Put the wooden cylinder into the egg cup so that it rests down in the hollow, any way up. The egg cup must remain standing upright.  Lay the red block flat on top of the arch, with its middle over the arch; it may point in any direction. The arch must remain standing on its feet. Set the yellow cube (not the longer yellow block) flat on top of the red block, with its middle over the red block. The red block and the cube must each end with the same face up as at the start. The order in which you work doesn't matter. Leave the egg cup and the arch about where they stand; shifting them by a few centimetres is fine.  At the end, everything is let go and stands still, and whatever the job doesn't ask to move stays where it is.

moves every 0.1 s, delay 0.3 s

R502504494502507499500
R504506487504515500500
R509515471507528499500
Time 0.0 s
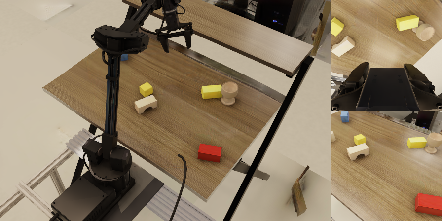C549 R509661447523591466403525501050

R515521458511539498500
R522525444512544498500
R526527439512545498500
R526529436512546498500
R526529436512547497500
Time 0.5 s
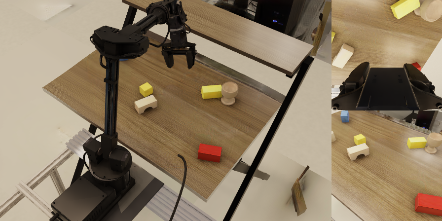C549 R512672434511594468415526546050

R526530435511548497500
R526530435511548498500
R523527440511547498500
R520524447511546498500
R514516461508534499500
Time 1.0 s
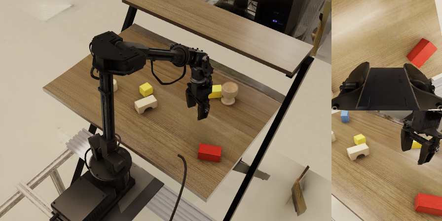C549 R523689405498599485470514594050

R509510472505523500500
R505504485503513500500
R502502493501506501500
R501500498501503500500
R500500499501503500500
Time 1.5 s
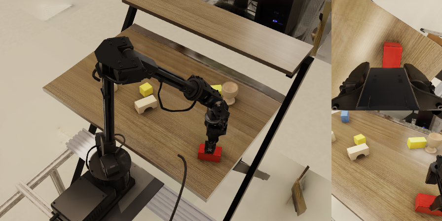C549 R530695390498600498516502599050

hold
R500506499501503500500
R499514499
R498519498
R498520498
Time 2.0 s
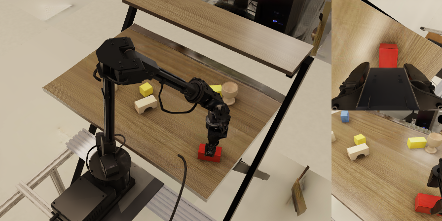C549 R530696389499600499518501598050

R498515498
R499509499
R500504500
hold
R500500500500501500460
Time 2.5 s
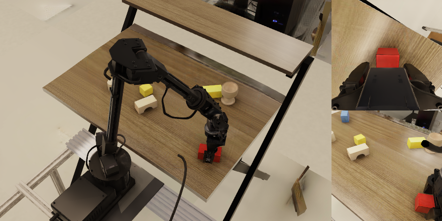C549 R530703389499600499519502598050

R500500500500501500460
R500501500500501500464
R500501500500500500472
R500500500500500500472
R500500500500501500472
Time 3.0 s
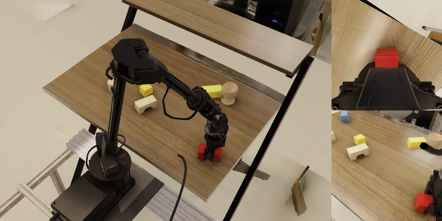C549 R530703389498600499520502598030

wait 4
R500493500
R500485500
R489477511500495500490
R479472523500489500490
R466475540501482499490
R454482554501476499490
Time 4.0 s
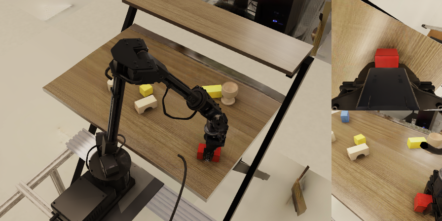C549 R528701389497600499521502598030

R446487560500473499490
R443488561500472499490
R442489560499471500490
R442489559500471500490
R448492554500472499490
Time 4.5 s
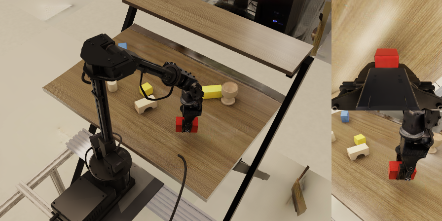C549 R506693413497600498491501600030

R452496547500472499490
R466504530499479500490
R479509517499485500490
R491506507499492499490
R497501503500496499490
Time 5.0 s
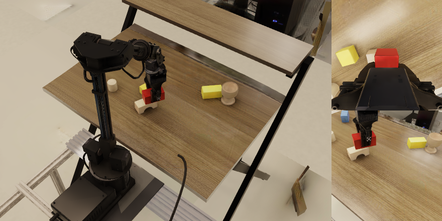C549 R488691433498600499459500591030

R499497504501497499490
R500497504501497499490
R500497503501497499490
R500497504501497499490
R500498503
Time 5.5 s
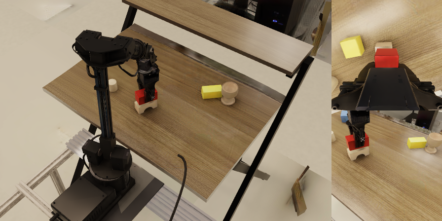C549 R486693433497600496455502589030

hold
hold
hold
R498505497
R496511494
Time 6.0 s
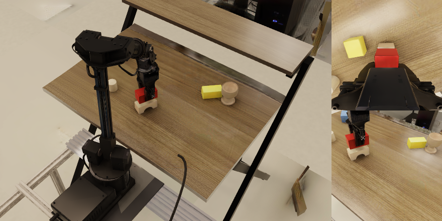C549 R486693434498600497453502588030

R497513495
R498512495
R498509496
R499505497
R499503497499500500522
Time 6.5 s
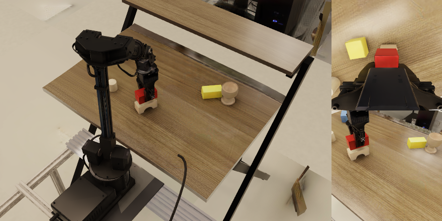C549 R486695435499600499453500588030

R499503497499500500522
R499503498499501500518
R499503497
R500502497
R499501498
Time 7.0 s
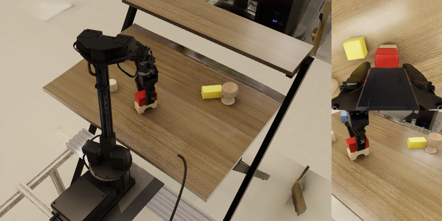C549 R485696435499600499452500588050

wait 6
R500493500
R501485500
R500470502501498500500
R499459503501497500500
R486469516503490500500
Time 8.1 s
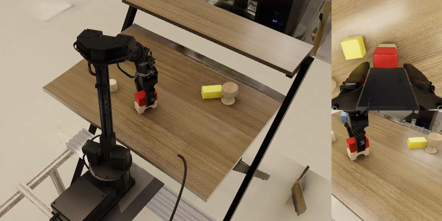C549 R485696433498600496452502588050

R473485527503483500500
R456502537501478500500
R445511544500477500500
R445518540498476500500
R450521533498476500500
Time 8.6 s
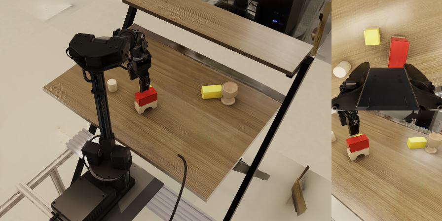C549 R477685442499600500439500579050

R467520519498480500500
R481517510498485500500
R493509505499493500500
R498502503
R500499503
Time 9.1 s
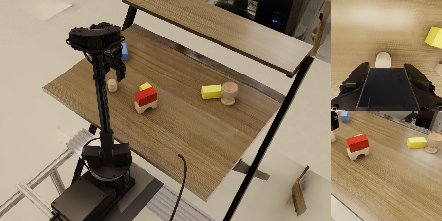C549 R459695455500600496416502554050

R500498503
R500497503
R500497503
R500499502
hold
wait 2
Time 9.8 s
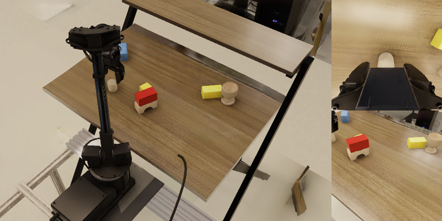C549 R458695455500600496415502553050

hold
R500506497
R499513494
R499518494
R499520494
R500517494
R500511495
R499506496
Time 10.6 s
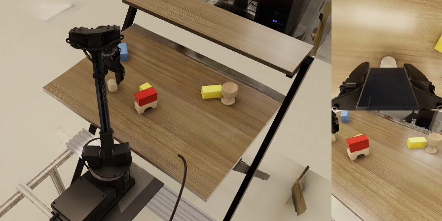C549 R458699456500600500415500553050

R499504496
R500503497499500500460
R499503497499500500460
R500503497499500500464
R500503497499500500473
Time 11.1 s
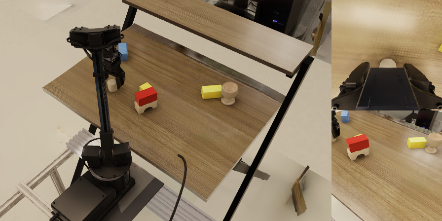C549 R458701456500600499415500553037

R500503497499500500473
R500501498499500500473
R500501498
R500501498
R500501498
hold
R500493499
R500486499
R507475499
R514465500501499500490
R531462500503497500490
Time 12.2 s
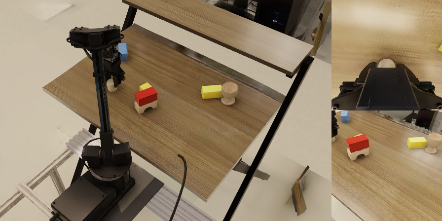C549 R458701454500600496415502552028

R546464500503497500490
R564469497503500500490
R574475495503501500490
R579479495503501500490
R581484493502502500490
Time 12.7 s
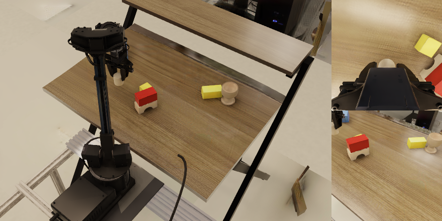C549 R470689452500600495409502542028

R582486492502502499490
R582488491502502499490
R581490490502502499490
R581492488501501500490
R581492487501501500490
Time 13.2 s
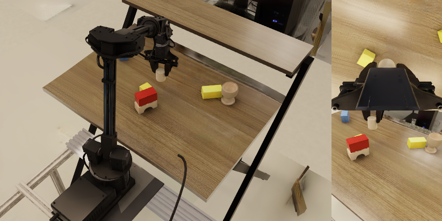C549 R507683448501600497405502532028

R580493486501501500490
R570498486500501500490
R560502487500501500490
R539506490
R523510494
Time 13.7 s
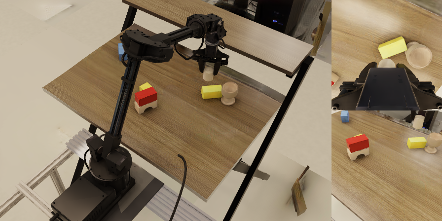C549 R540681445501600496404502526028

R512504496
R507497500
R506493499
R505492500502500498490
R505493500
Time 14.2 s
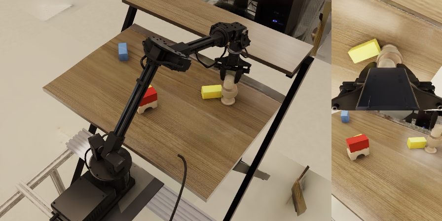C549 R546685442499600495404501527028

R504495500
R503496499
R501498500
hold
hold
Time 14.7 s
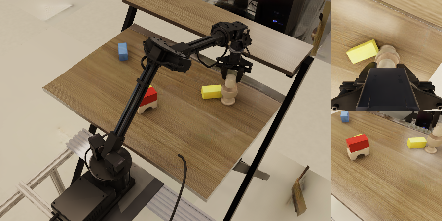C549 R548684442500600496404502527028

hold
R499508499
R497515497
R497520497
R496524497
R498518499
R498512499
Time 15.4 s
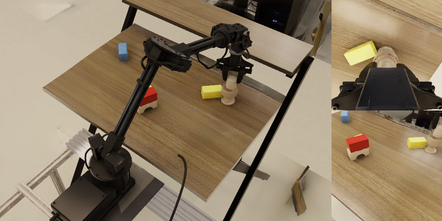C549 R548687442502600496404503527028

R498508499
R497505499
R498504499500500501524
R498504500500500501524
R499504499500500501520
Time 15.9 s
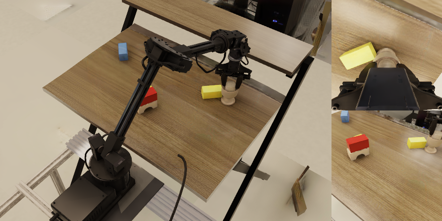C549 R548691442502600497404503527029

R498504499
R499503499
hold
hold
hold
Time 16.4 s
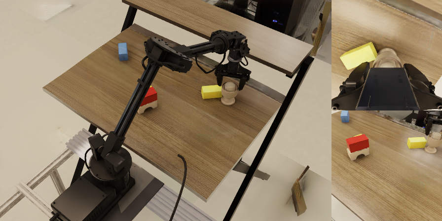C549 R547691442501600497404502527050

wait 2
R500493500
R499485500
R494472501500496499500
R488461500500493500500
R471465505501487499500
R455473508501482498500
R439484511501479499500
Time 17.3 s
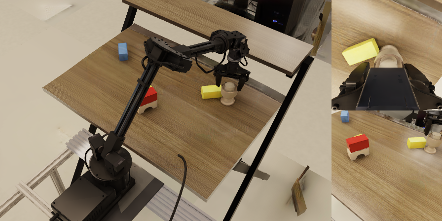C549 R545687440498600495403500524050

R430492515501477499500
R427495515501476498500
R427497515501476498500
R429502514501476499500
R432507513501475499500
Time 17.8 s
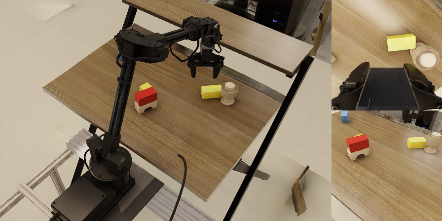C549 R521681443500600496400500494050

R440514510500476499500
R447518509500476500500
R458526506500477500500
R468531504500480500500
R480525501500486499500
